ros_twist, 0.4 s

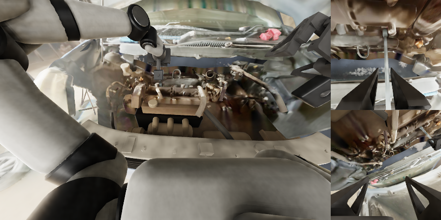R 326 -246 60, 79 3 -61, 27 88 39, 89. L 597 85 -60, 67 -1 -74, 2 100 0, 29. Base. Camera 65 62 158, 68 -1 -73, 0 -100 1

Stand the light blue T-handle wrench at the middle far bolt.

right_twist: {linear: {x: 0.000, y: 0.000, z: 0.000}, angular: {x: 0.00, y: 0.00, z: 0.00}}
right_gripper: {position: 0.089}
left_twist: {linear: {x: -0.045, y: 0.001, z: -0.010}, angular: {x: 0.03, y: 0.04, z: -0.02}}
left_gripper: {position: 0.060}
cmd_vel: {linear: {x: 0.000, y: 0.000}, angular: {z: 0.000}}
